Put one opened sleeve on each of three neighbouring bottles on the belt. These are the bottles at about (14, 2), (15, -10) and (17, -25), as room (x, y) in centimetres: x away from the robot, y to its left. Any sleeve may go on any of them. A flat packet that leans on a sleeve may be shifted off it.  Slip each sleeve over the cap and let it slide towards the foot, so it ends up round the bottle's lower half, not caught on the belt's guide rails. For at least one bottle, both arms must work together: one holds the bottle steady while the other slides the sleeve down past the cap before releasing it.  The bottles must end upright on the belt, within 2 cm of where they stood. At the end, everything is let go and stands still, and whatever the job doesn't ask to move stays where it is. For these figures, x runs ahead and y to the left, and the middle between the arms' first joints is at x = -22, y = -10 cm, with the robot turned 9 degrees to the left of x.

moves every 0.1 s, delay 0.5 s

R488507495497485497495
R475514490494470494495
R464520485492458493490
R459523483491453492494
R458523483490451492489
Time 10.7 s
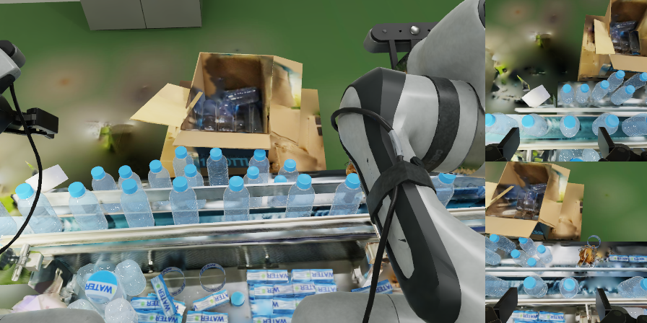C553 R563626375499587550600499504090e551585223 L409628367496588547600502504090e431585218

R459523483490450491494
R461523483490450490490
R463523484491450489495
R464522485492450489490
R465521486492450489494
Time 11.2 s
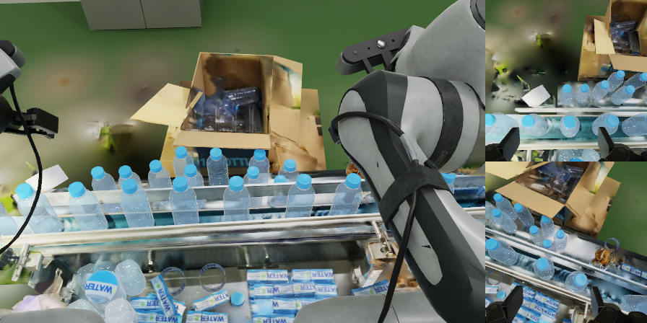C553 R551632369486591538587493549079e561585225 L409628367496588547600502504090e431585218

R465521486493450488489
R465522486495450488494
R464523487497449488489
R464524486498449489494
R464527486499449489489
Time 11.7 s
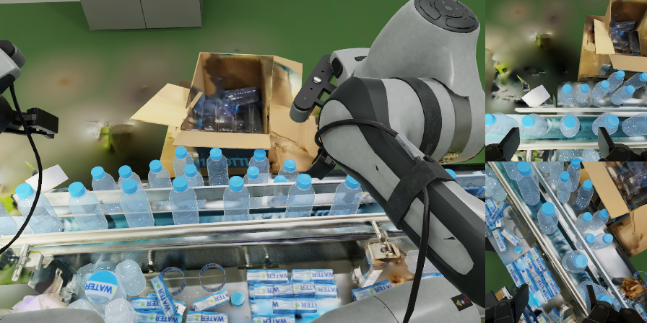C553 R535643362480596517538492592064e577581233 L409628367496588547600502504090e431585218

R464529486501449489494
R464531487504449490489
R462533487505449492494
R462536487506449492489
R462539486507449492494
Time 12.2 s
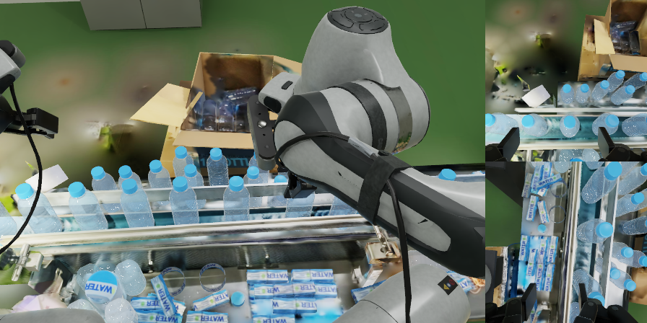C553 R521652355488599503473494596052e586575247 L409628367496588547600502504090e431585218

R462548487507450492489
R462555487507451492494
R467566490506457493492
R472573492505463493500
R482580497503474495500
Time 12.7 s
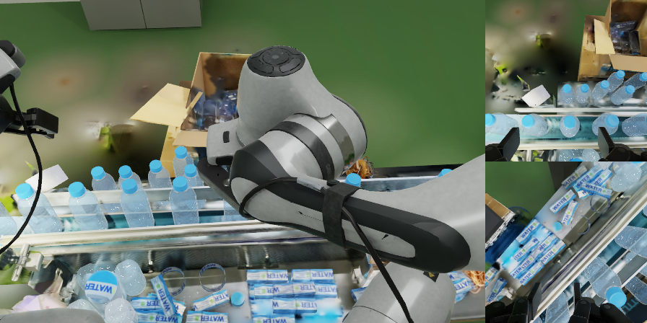C553 R506664348496600504420495559036e589570261 L409628367496588547600502504090e431585218

R490583500501482496500
R496586504500490496500
R500587506499495496500
R502589508499498497500
R502590508498500497500
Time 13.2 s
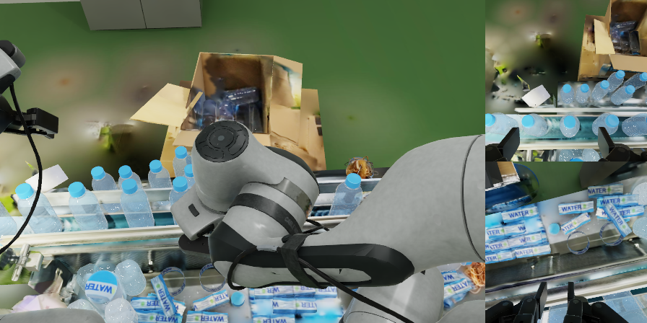C553 R494687343498599512401497510028e577563276 L409628367496588547600502504090e431585218

R499580506498501498500
R498570507497501498500e397544563
R497548508e424536538
R497529508
R495513505
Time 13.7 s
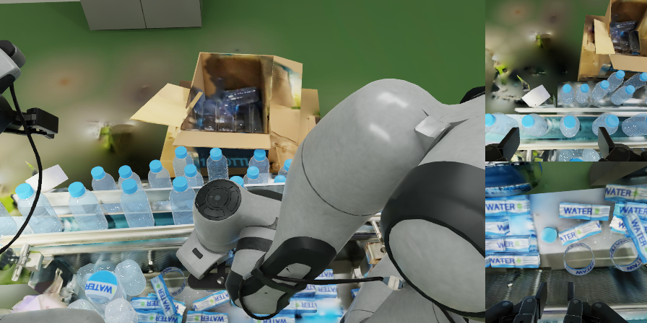C553 R494717343499599514400499501028e545559296 L409628367496588547600502504090e431585218

R495502503
R497497502
R499496501
R499497500
R499497499
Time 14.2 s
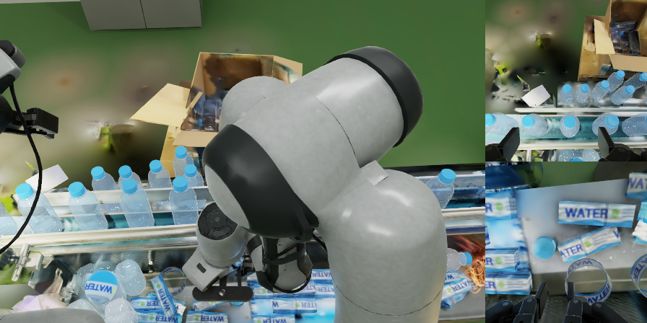C553 R494735344502599511400502502028e519568313 L409628367496588547600502504090e431585218

R498498499
R498498499
R499498500
hold
hold
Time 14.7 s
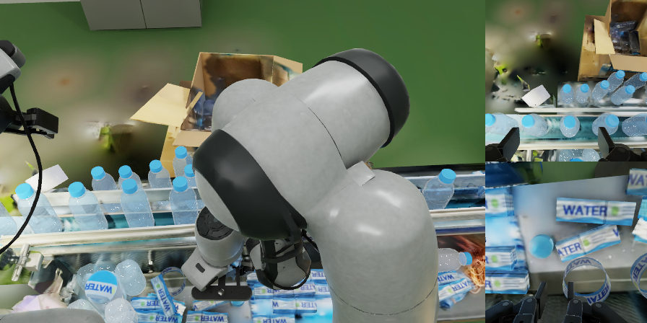C553 R494735345501599511400501502028e517569313 L409628367496588547600502504090e431585218

hold
hold
hold
hold
hold
hold
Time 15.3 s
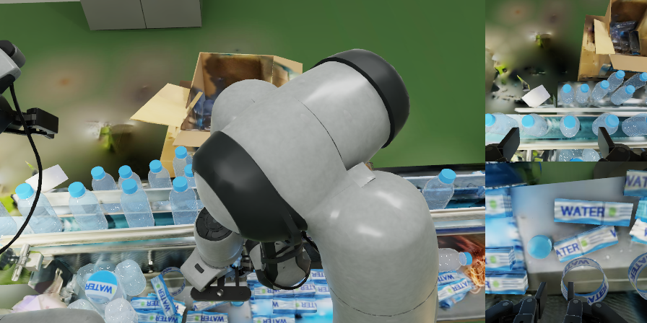C553 R493734345501599511400500502028e517569313 L409628367496588547600502504090e431585218

R501504506
R500509514
R500517513e460523502
R500526511
R500536506e417551486
R499543504e411560484
R499539506501498497500
R500531508501498497500
R500521509502499498500e469527497
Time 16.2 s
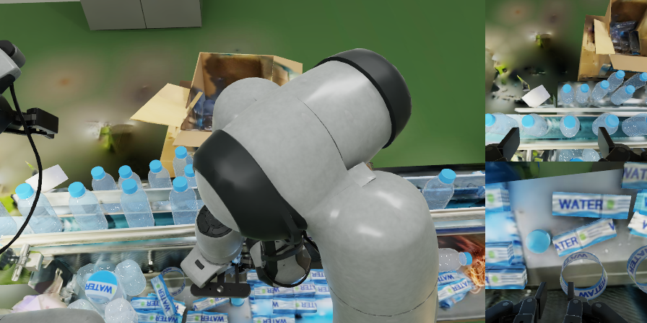C553 R493734347499599512400499503028e514571312 L409628367496588547600502504090e431585218

R500513509e485515501
R499507508
R500506504
R502506501
R502506500
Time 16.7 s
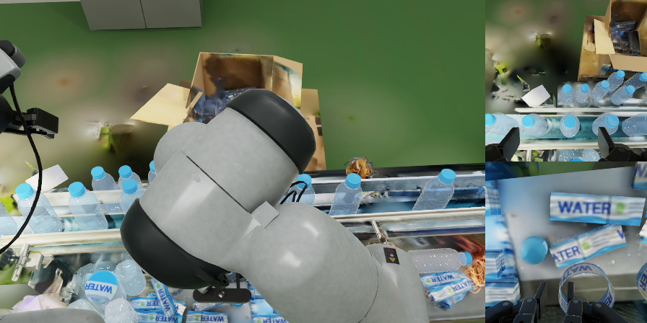C553 R493743346500599511400500502028e497581308 L409628367496588547600502504090e431585218

R503505499499500499482
R502503499499500499482
R500500500499500500474e501500503
R499498502500500500489e502498501
R498497502500499500491
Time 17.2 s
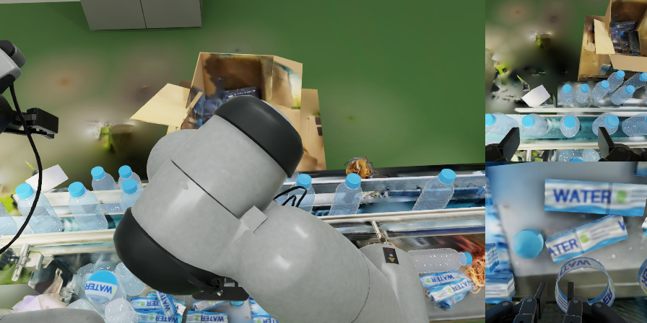C553 R492744349500599513400500502028e495583308 L409628367496588547600502504090e431585218

R498497502
R501478499
R505459497
R502437498
R497418500502502503499e644417479
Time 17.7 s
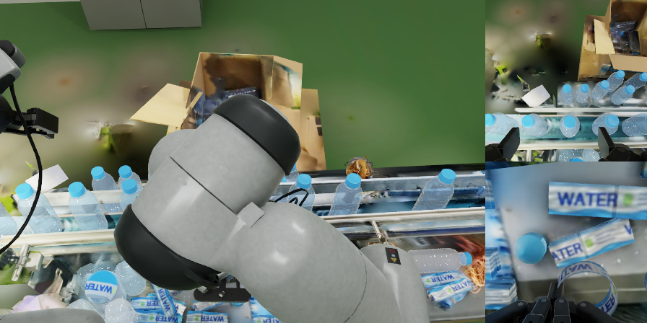C553 R493745348501599511400500502002e496582310 L409628367496588547600502504090e431585218

R499402499502501503499e644423443
R506396492e634438413
R507396491e623457400
R502399491e615476403
R497403490
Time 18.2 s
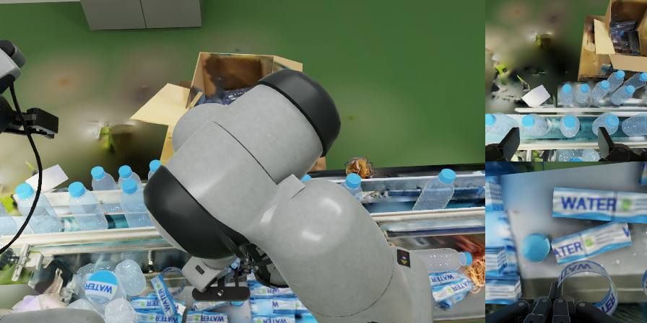C553 R491739349502599511400502501002e512574310 L409628367496588547600502504090e431585218

R495410488500500503499
R494417485499500503499
R492421486498499503499
R489423489498499502499
R487425493497498502499
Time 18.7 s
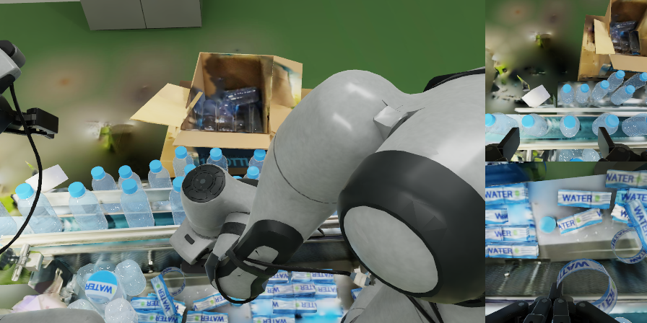C553 R491704350503599513400503502002e550558292 L409628367496588547600502504090e431585218

R481443511497498501499
R476460527497498501499
R472486541496498500499
R470506550495499499499
R468520557494499498499
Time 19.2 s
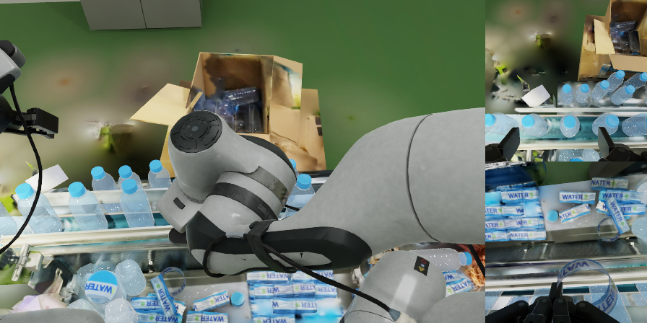C553 R490675351502599515400501503002e573560276 L409628367496588547600502504090e431585218

R465526561495499498499
R470522544496499498499
R477515525496499498499
R482508507497499500499
R486501497497498501499
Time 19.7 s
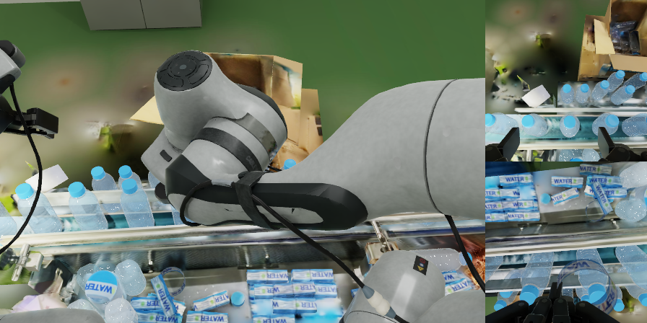C553 R484664366499599516400498503002e570559280 L409628367496588547600502504090e431585218

R488498493497498502499
R490498492497498502499
R492499493498499502499
R496500495
R499500497
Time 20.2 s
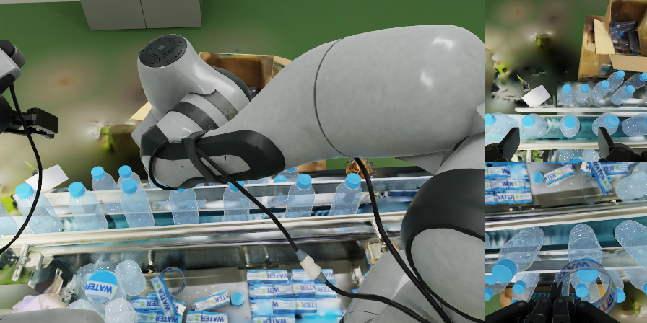C553 R478670379503599514400502503002e554556291 L409628367496588547600502504090e431585218

hold
hold
hold
hold
hold
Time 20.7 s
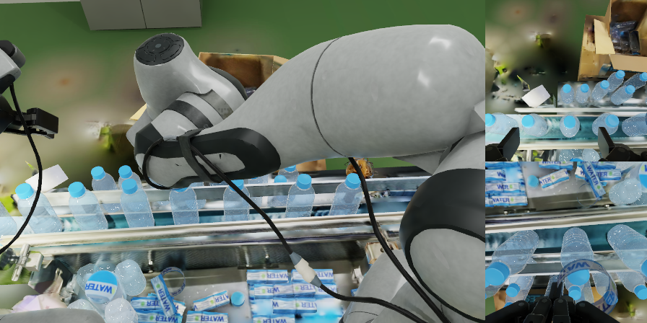C553 R475670377500599512400500502002e554556291 L409628367496588547600502504090e431585218

R502510499
R502520500
R503529501
R502537502
R502541504
R501542504
R500532504
R499521504
R499511504
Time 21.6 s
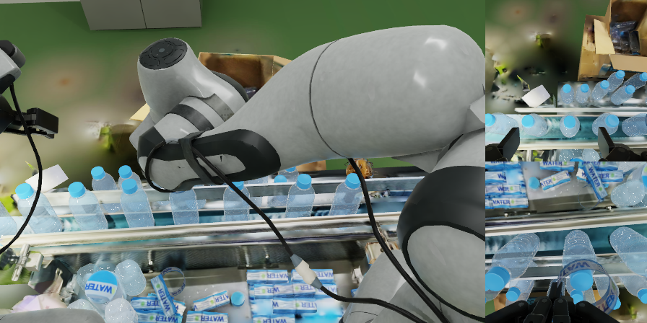C553 R477674376500599512400500502002e553556292 L409628367496588547600502504090e431585218

R498506503
R498505503
R498505503
R499505502500500500514
R500505501500500500509
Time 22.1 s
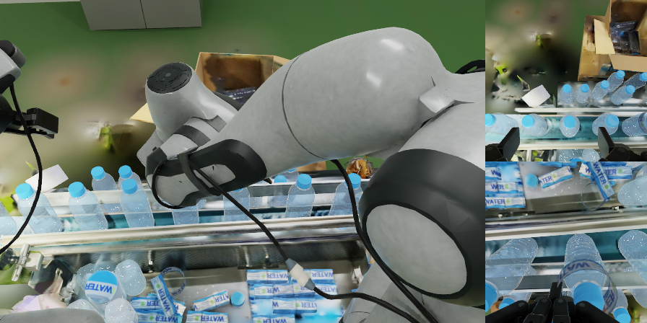C553 R478683376501599511400501502002e548557295 L409628367496588547600502504090e431585218

R501503501500500500509
R500500501
R501477501
R501454501
R496445487
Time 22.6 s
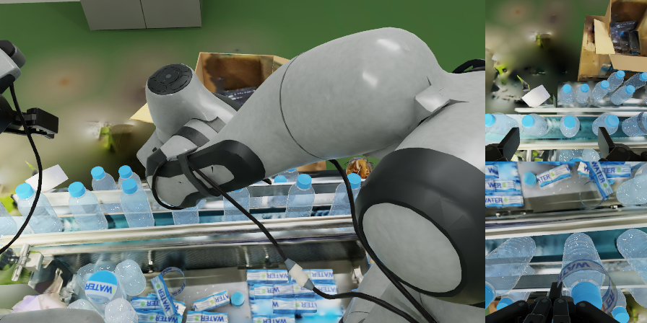C553 R477684377500599512400500502014e548557295 L409628367496588547600502504090e431585218

R492441472
R486459449500500500508
R483478434500501500508
R482496425500501500513
R483507423500502499506
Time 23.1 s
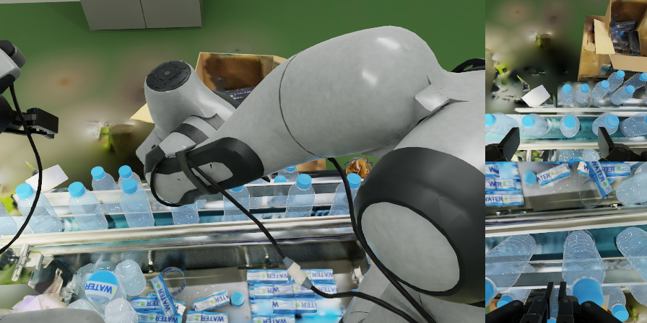C553 R477679378501599512400501502010e549557294 L409628367496588547600502504090e431585218

R488525434500502499508
R491538446
R497554468
R501565484
R502573497
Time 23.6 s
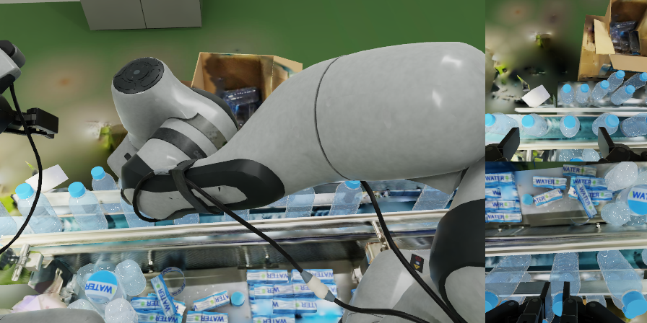C553 R468672358500599512400500500023e556556288 L409628367496588547600502504090e431585218

R501578503
R501579508501502498500
R501580509
R501580508
R500579507
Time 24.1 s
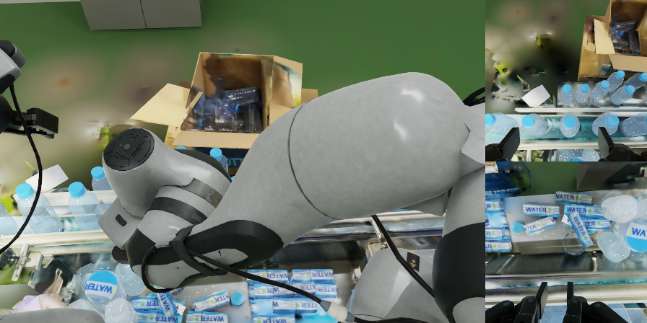C553 R466691343499599511400499500027e549557289 L409628367496588547600502504090e431585218

R498567507
R496556506
R494535505
R492517503
R493504501
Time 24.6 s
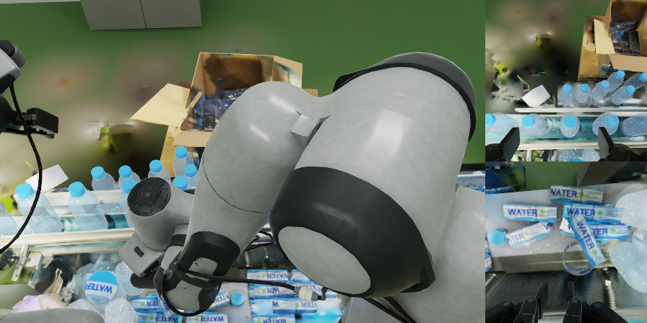C553 R467720344499599511400499501027e526562301 L409628367496588547600502504090e431585218

R494496501
R496495500e505497501
R497495499
R499496500
R501496501
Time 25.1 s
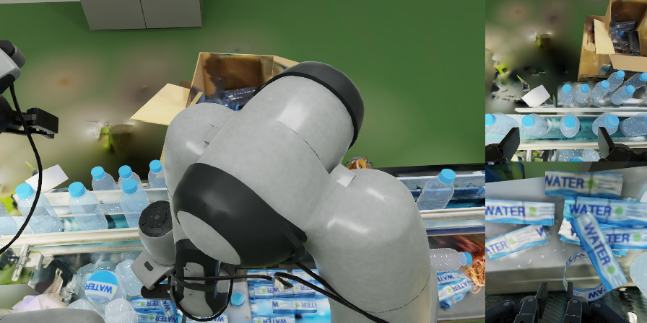C553 R467735346500599510400500502027e511571310 L409628367496588547600502504090e431585218

R502496501
R502496500
R501496499
R500497498
R500498498
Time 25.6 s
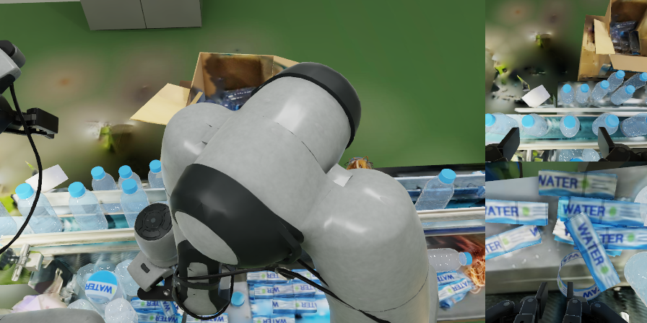C553 R466735346500599512400500502027e510571310 L409628367496588547600502504090e431585218

R501500498
R501501498
R502501498
R502501498
R502501498
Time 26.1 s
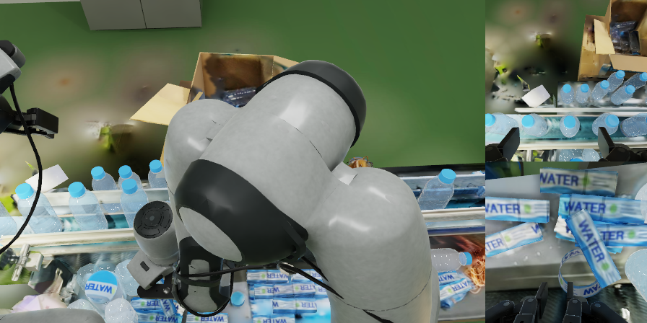C553 R466734346501599512400500502027e511571310 L409628367496588547600502504090e431585218

R501501499
hold
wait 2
R500511500
R500522501
R499533502
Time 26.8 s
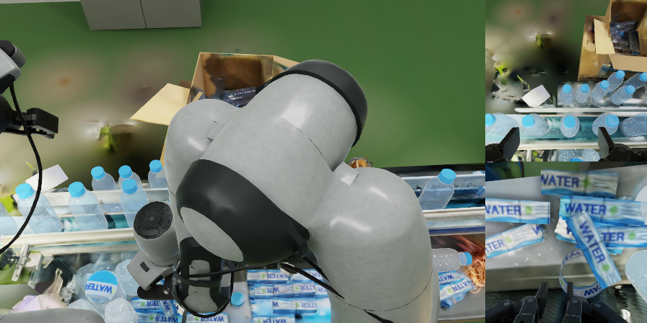C553 R466734346501599512400501502027e510572310 L409628367496588547600502504090e431585218

R499542503
R497537504
R494529505
R492519507
R492511508
R493508508
R494507507
R495507505
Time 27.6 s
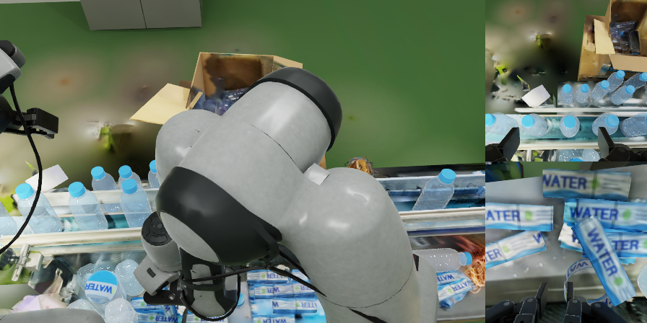C553 R468742344501599510400501503027e506575312 L409628367496588547600502504090e431585218

R497507502
R498505501501499500483
R499502500500500500483
R500499500500500500474
R500497500500500500490
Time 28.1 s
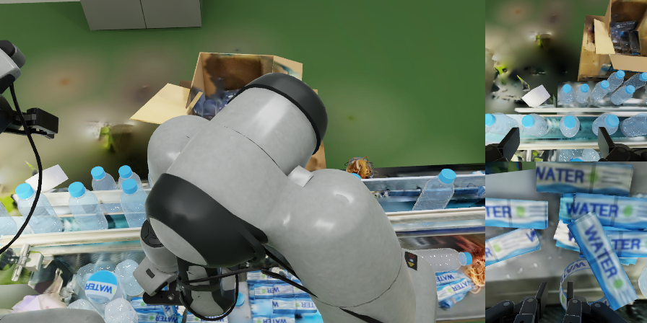C553 R467744346500599511400500502027e503578312 L409628367496588547600502504090e431585218

R501496500500500500491
R501496500
R509496499
R517495499
R525495498
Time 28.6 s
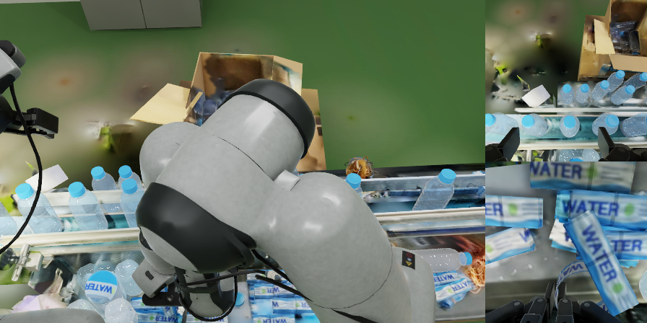C553 R466745346501599512400500502004e500580312 L409628367496588547600502504090e431585218

R530494495
R524494493
R517494493
R516475492
R519456491
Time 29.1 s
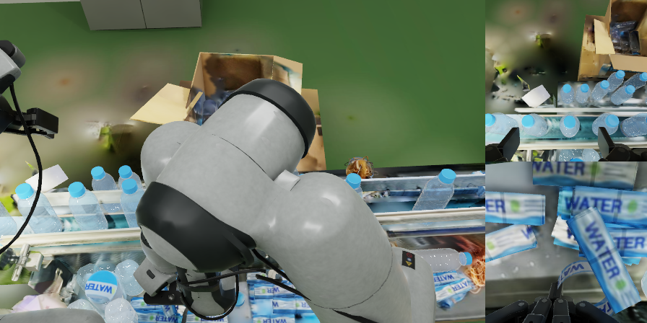C553 R468745347500599512400500501002e500580312 L409628367496588547600502504090e431585218

R526436491
R531420491
R536411492
R538409491
R539410490
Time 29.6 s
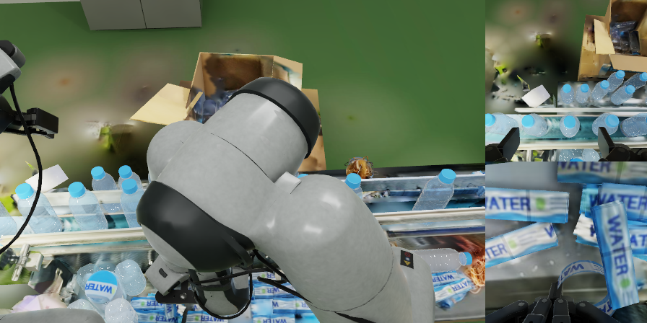C553 R474744347501599512400500502002e506576311 L409628367496588547600502504090e431585218

R538413490
R536415490499504502499
R535417489498507503499
R535420488498513503499e604519425
R534422488498518504499e590528427
